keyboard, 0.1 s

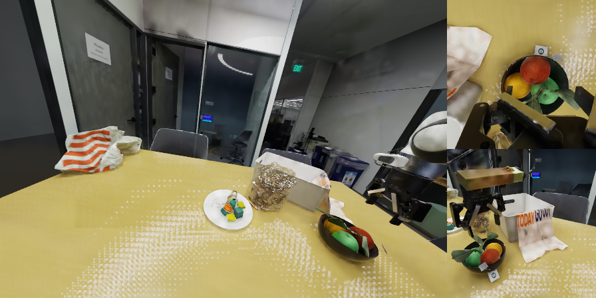R 602 260 340, 0 100 2, -22 2 -97, 88. Camera 444, 6 32 94, 99 -17 0

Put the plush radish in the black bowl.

> f1
